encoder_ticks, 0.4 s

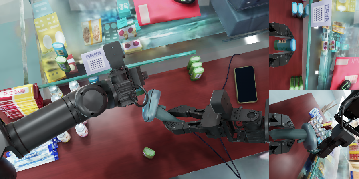R joints -7 -83 25 -143 -85 26 -2, 355 -87 168, 38 72 -58, 77 -59 -24, 34. L joints -90 32 -96 -101 149 10 65, 523 -14 146, 37 -19 -91, 0 -98 20, 40. Camera 161 73 1014, 35 -9 -93, -24 -97 0
1970,1106,2331,424,1078,2340,2020,34,1025,2410,952,897,3747,2160,2784,40

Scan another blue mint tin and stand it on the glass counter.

1970,1106,2331,424,1078,2340,2020,0,1094,2345,957,792,3551,1867,2846,0
